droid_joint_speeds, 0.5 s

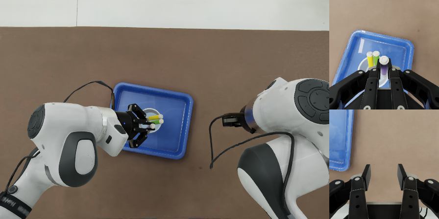R joints 26 -4 -6 -113 -1 108 18, 502 -219 227, 0 0 -100, 6 -100 0, 46. L joints -12 -1 -19 -124 -48 133 90, 493 46 173, 2 -62 -79, -100 -5 1, 15. Camera 444 12 865, 15 -2 -99, 0 -100 2

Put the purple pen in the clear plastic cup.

[0.00, 0.00, 0.00, 0.00, 0.00, 0.00, 0.00, 0.48, -0.01, 0.07, -0.01, -0.04, -0.06, 0.09, 0.10, 1.00]
